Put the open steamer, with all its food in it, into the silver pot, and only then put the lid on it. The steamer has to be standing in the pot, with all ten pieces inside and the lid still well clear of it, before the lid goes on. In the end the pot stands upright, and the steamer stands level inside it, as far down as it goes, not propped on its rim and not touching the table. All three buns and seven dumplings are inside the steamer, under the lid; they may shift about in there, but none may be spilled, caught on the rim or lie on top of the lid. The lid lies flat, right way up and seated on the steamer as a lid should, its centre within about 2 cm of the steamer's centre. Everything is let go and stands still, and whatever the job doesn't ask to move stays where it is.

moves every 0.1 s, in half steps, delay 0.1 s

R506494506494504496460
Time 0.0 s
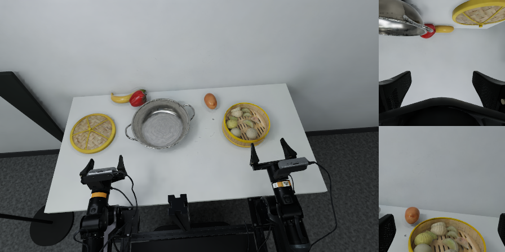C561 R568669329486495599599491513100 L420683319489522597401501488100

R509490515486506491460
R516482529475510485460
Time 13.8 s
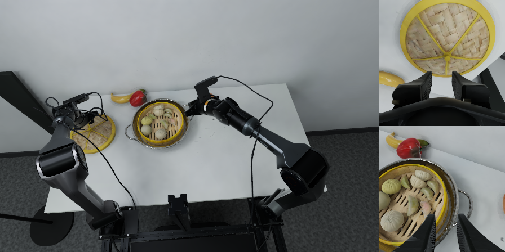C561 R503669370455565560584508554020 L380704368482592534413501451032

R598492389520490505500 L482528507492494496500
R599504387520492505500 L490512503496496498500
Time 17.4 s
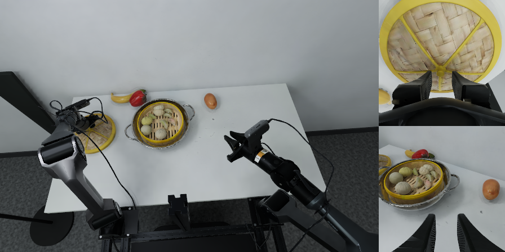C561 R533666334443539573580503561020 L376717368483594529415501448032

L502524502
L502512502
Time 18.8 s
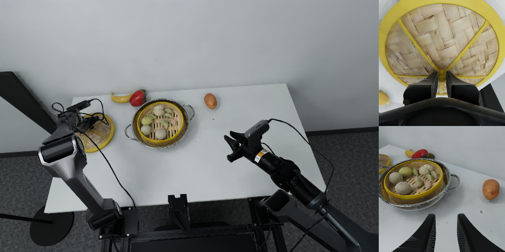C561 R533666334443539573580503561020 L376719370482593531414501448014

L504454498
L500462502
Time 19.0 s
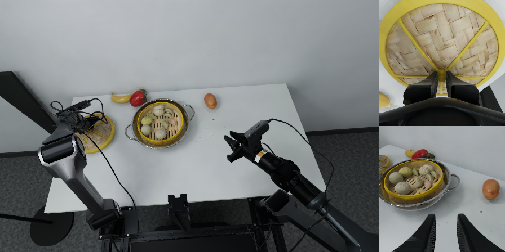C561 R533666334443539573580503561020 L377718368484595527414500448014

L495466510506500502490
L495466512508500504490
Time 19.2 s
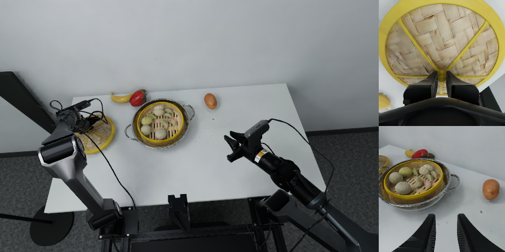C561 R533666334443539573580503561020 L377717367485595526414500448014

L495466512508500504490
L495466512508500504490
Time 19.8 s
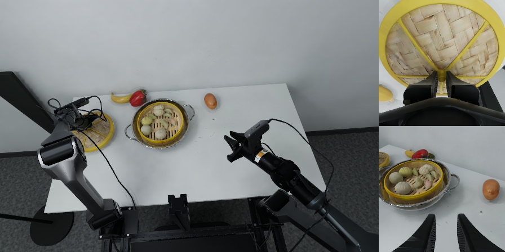C561 R533666334443539573580502561020 L377713369484594528414501448014

hold
hold
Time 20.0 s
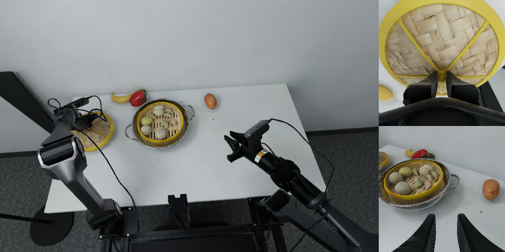C561 R533666334443539573580502561020 L377713369483594528414501448014

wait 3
L502476500
L504452500
L524420503500508500490
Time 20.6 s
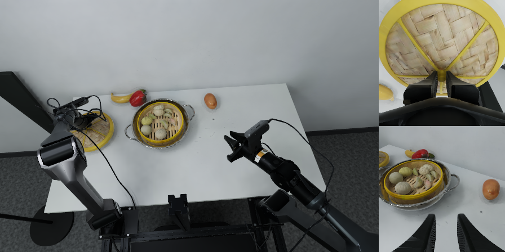C561 R533666334443539573580502561020 L377711368484595528414501448014

L542398504500514502490
L578400504500524500490
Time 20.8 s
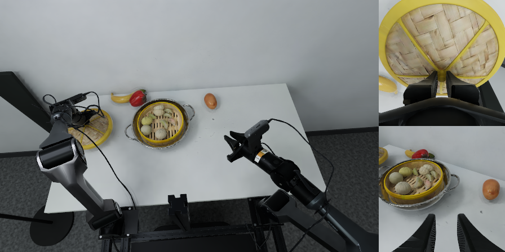C561 R533666334443539573580502561020 L378704369484594529414501449014

L606410506500532500490
L632448507498538500490
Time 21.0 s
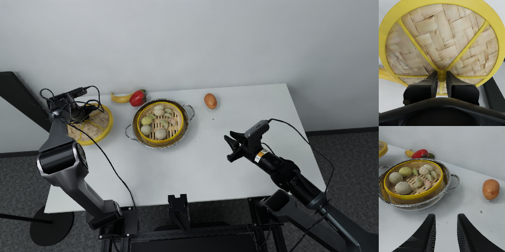C561 R533666334443539573580502561020 L383695370485594531411501455014

L646478508498542500490
L652500509498544500490
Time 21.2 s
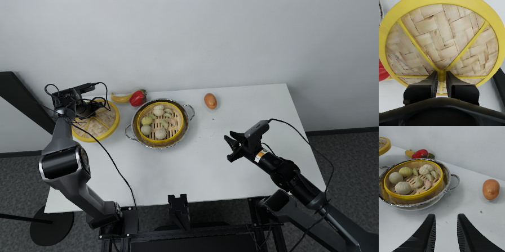C561 R533666334443539573580502561020 L394689371488594533406501465014

L652512505496546500490
L652514505496546500490
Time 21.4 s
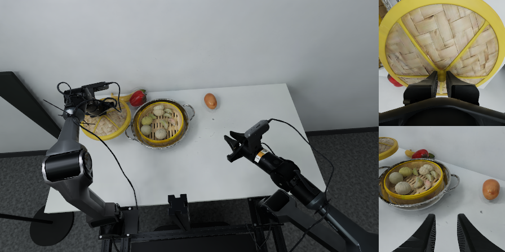C561 R533666334443539573580502561020 L407689372493594534403501477014

L652514507498546500490
L652512507498546502490
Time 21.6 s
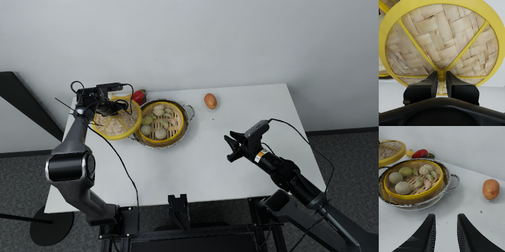C561 R533666334443539573580502561020 L419690372498594534401501490014

L650512506500544502490
L644512510500542502490
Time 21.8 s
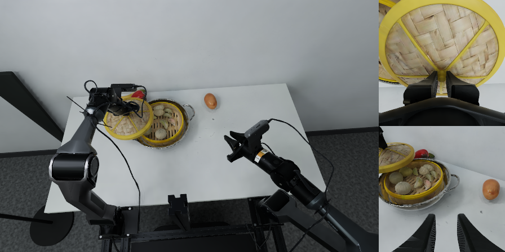C561 R533666334443539573580502561020 L432690373502594534400501503014

L638514510500542502490
L616514509498536502490
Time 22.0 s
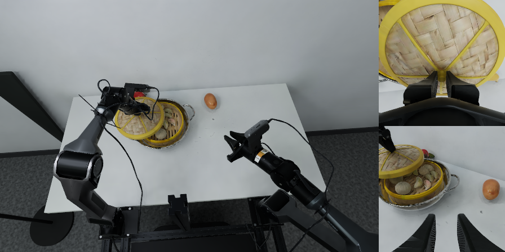C561 R533666334443539573580502561020 L444690374506594534401501515014

L596514505498530502490
L572512504498522502490
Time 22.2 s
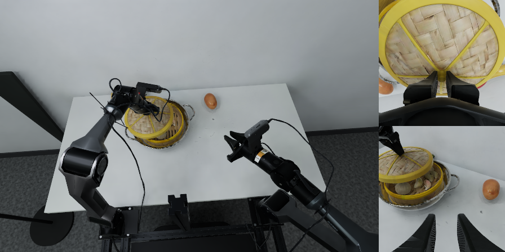C561 R533666334443539573580502561020 L454690375510594533403501525014

L558512501498518502490
L536512500498512502490
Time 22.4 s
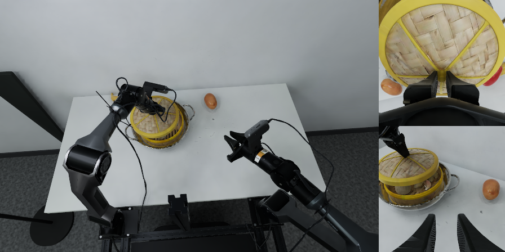C561 R533666334443539573580502561020 L459690375511594533405501530014

L520512499498508502490
L510512499
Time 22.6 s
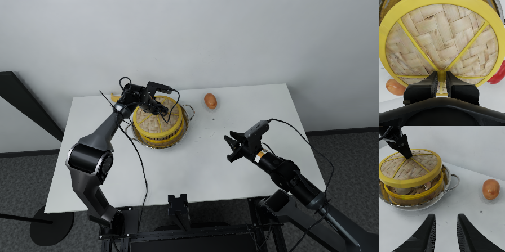C561 R533666334443539573580502561020 L462690375512594532406501533014

L506512498
L506512500
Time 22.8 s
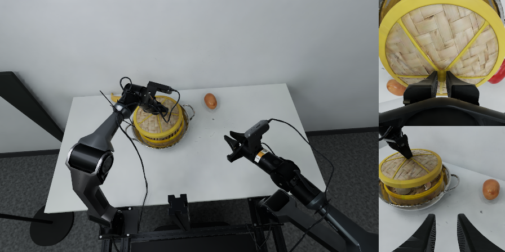C561 R533666334443539573580502561020 L462690375512594532406501533014

L506512500
L506508500
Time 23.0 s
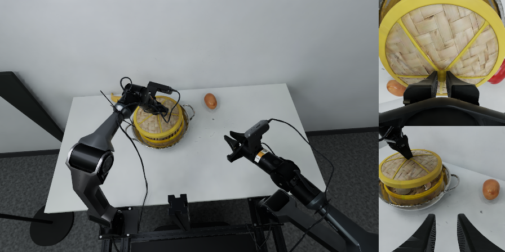C561 R533666334443539573580502561020 L462691375512594532406501534014

L504504500
hold
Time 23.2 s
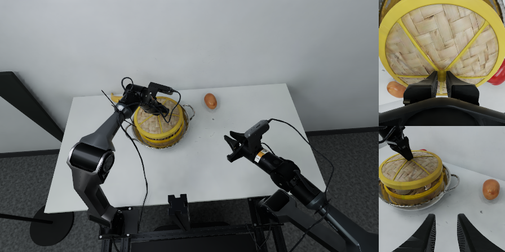C561 R533666334443539573580502561020 L463692375512594531406501534013

hold
hold
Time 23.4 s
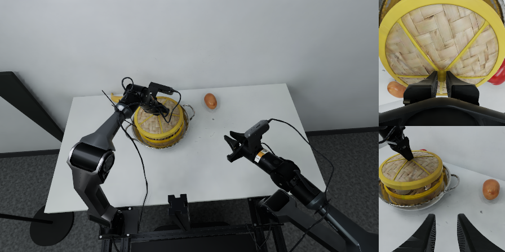C561 R533666334443539573580502561020 L463692375512594531406501535013

L500512498
L502524496502500498490
L502530496
L502530498
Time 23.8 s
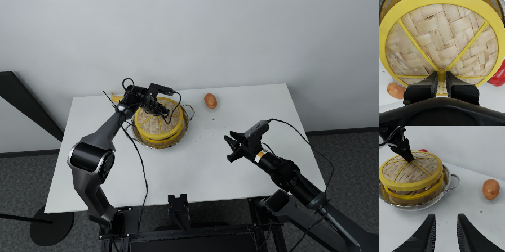C561 R533666334443539573580502561020 L463694375512594531406501535013

L500520500
L502516502
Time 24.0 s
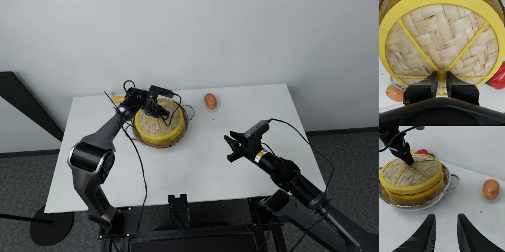C561 R533666334443539573580502561020 L463696375512594532406500535013

L500512500
L500508500
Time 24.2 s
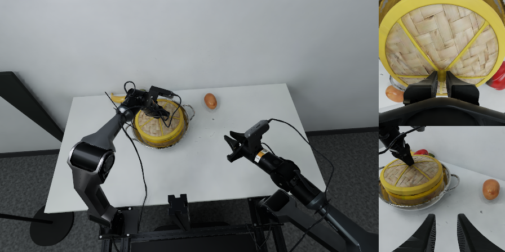C561 R533666334443539573580502561020 L463697375512594532406500535013

L500506500
L500506500
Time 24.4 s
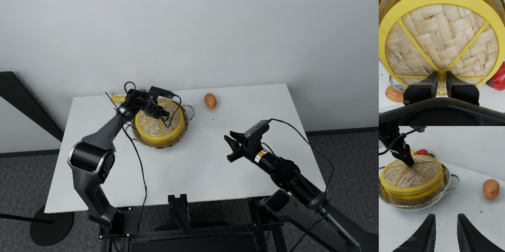C561 R533666334443539573580502561020 L463697375512594532406500535013

L500506500
L500506500
hold
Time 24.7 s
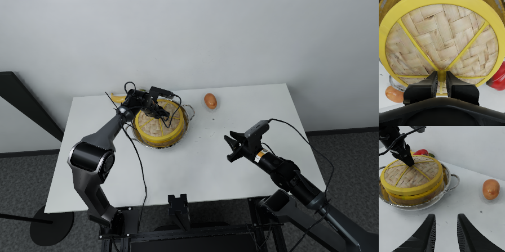C561 R533666334443539573580502561020 L463697375512594532406500535013

hold
hold
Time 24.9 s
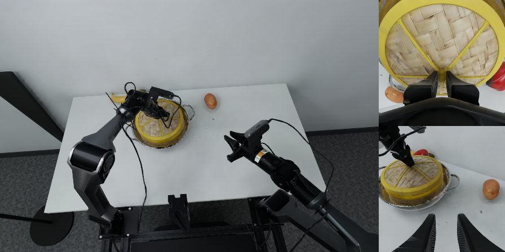C561 R533666334443539573580502561020 L463698375512594532406500535013

hold
hold
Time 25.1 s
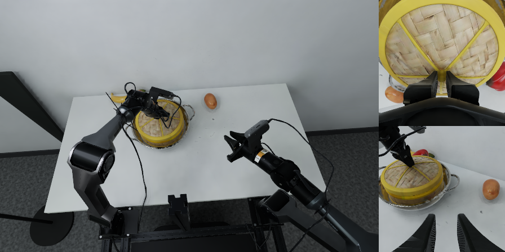C561 R533666334443539573580502561020 L463698375512594532406500535013

L502504500
L504510498
L504512498
L502512498
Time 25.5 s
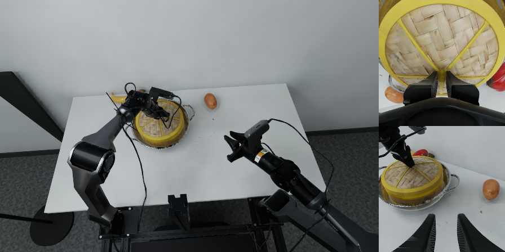C561 R533666334443539573580502561020 L463698375513594533406500535013

L500508498500500500517
L500506498500500500517
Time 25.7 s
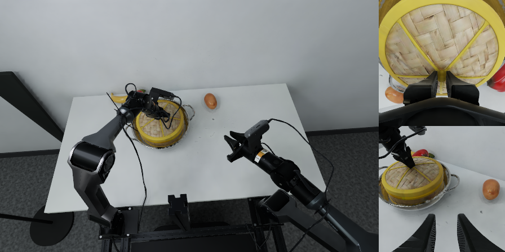C561 R533666334443539573580502561020 L463699375513594533406501535015

L500506498500500500512
L500504498
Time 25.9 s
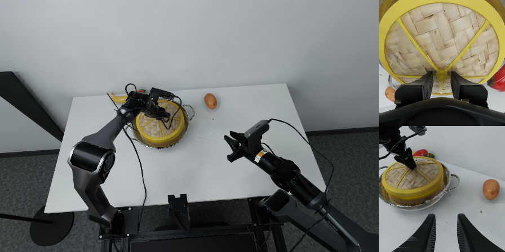C561 R533666334443539573580502561020 L463699375513593534406501535029

L498504496
L498504496
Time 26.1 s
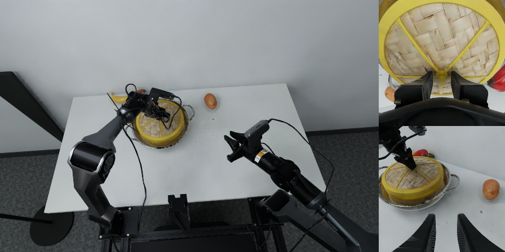C561 R533666334443539573580502561020 L463699375513593534406501535029

L498484494
L496462494
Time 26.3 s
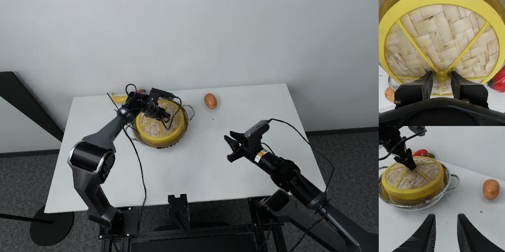C561 R533666334443539573580502561020 L463700375513593533406501535029

L473438484502492500500
L449418477506486498500
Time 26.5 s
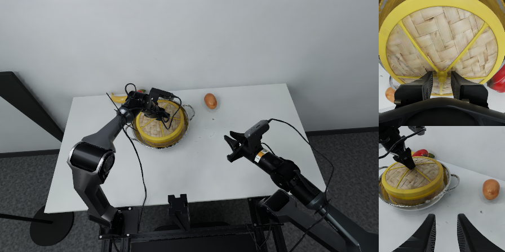C561 R533666334443539573580502561020 L463698374513594532406501535029

L414420465510478497500
L388430454512472497500
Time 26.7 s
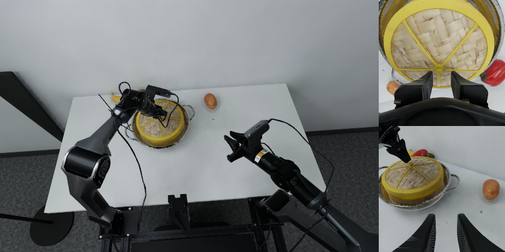C561 R533666334443539573580502561020 L459690372513593536405501532029

L379446439512466499500
L382452433514466497500
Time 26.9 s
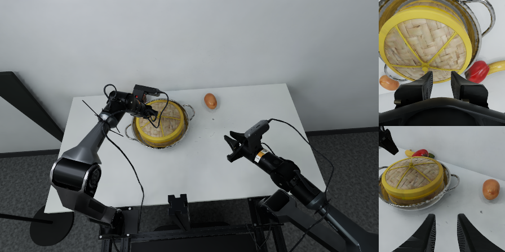C561 R533666334443539573580502561020 L449685368510591540403500524029

L397460436514468497500
L409466439514472499500
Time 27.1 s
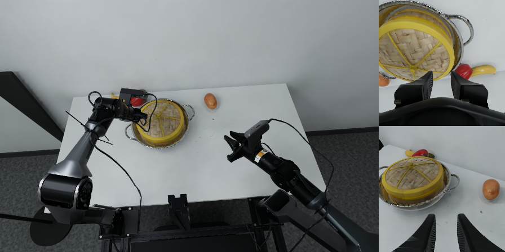C561 R533666334443539573580502561020 L440681362506590543401500515029

L433484450512478499500
L446500459510482499500
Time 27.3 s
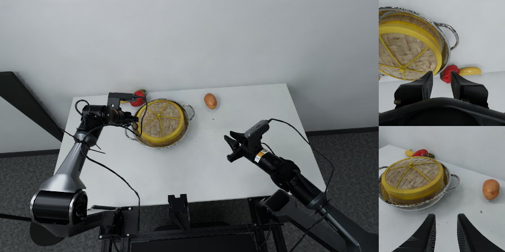C561 R533666334443539573580502561020 L433679357503588547400500507029

L463514474506490498500
L473520482504494498500
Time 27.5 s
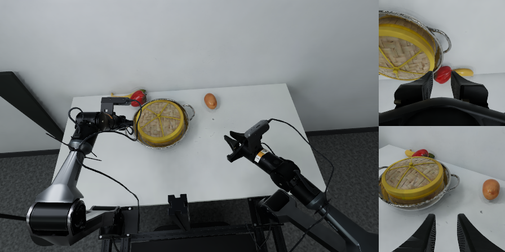C561 R533666334443539573580502561020 L428680353501587549400500502029

L484512493
L492502498
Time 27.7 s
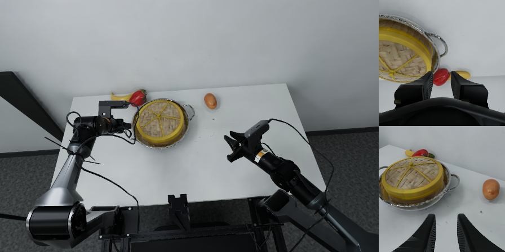C561 R533666334443539573580502561020 L427682352501587549400501501029

L496494502
L498494502
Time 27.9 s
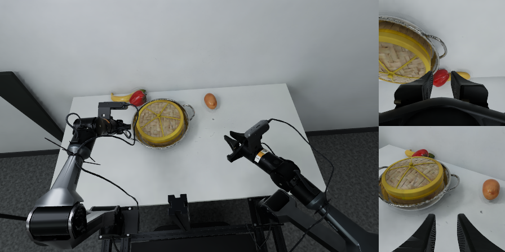C561 R533666334443539573580502561020 L426683351501587549400501501029

L498494502
L498494502
L498496500
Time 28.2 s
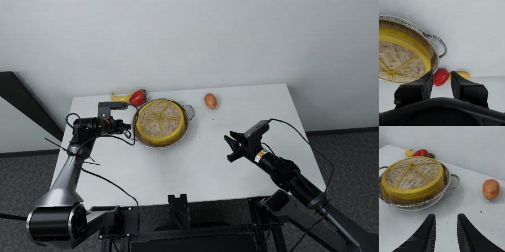C561 R533666334443539573580502561020 L426682351501587550400501501029

L498496500
hold
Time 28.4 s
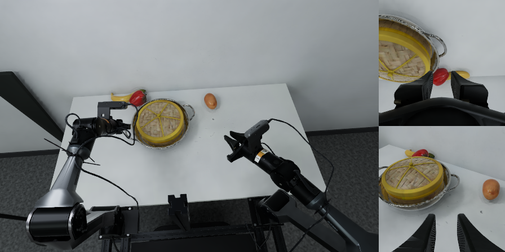C561 R533666334443539573580502561020 L426682352501587550400501500029

hold
hold
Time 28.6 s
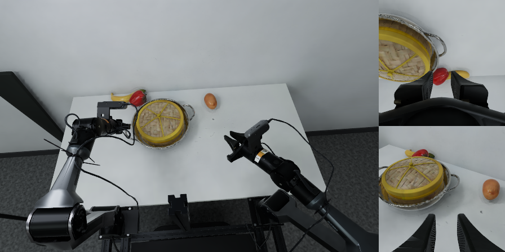C561 R533666334443539573580502561020 L426682352501586550400501500029

hold
hold
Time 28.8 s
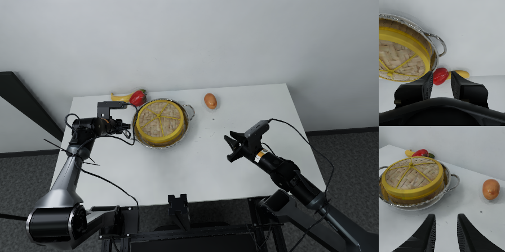C561 R533666334443539573580502561020 L426682352501586550400501500029

hold
hold
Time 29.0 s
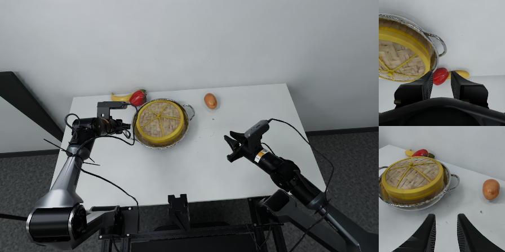C561 R533666334443539573580502561020 L426682352501586550400501500029

hold
hold
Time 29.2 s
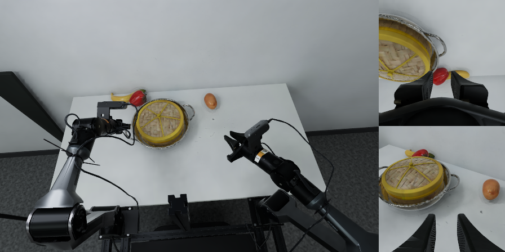C561 R533666334443539573580502561020 L426682352501586550400501500029

hold
hold
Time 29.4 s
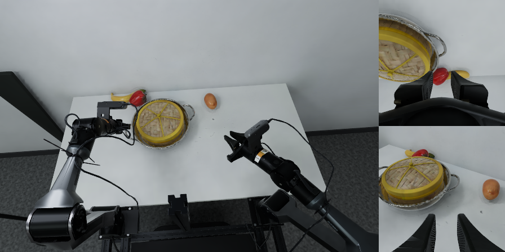C561 R533666334443539573580502561020 L426682352501586550400501500029

hold
hold
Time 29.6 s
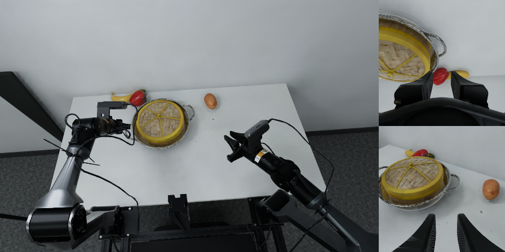C561 R533666334443539573580502561020 L426682352501586550400501500029

done
